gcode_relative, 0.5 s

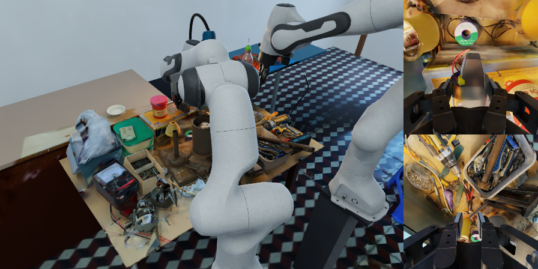R 460 -200 318, 12 12 -99, -71 70 0, 23. L 701 30 174, 21 6 -98, 1 100 6, 48. Camera -318 644 931, 64 -45 -62, -57 -82 0

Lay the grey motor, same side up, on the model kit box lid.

T2 G91 G1 X0.8 Y0.5 Z-9.8 A-0.2 B-0.2 C-0.1 S8.3
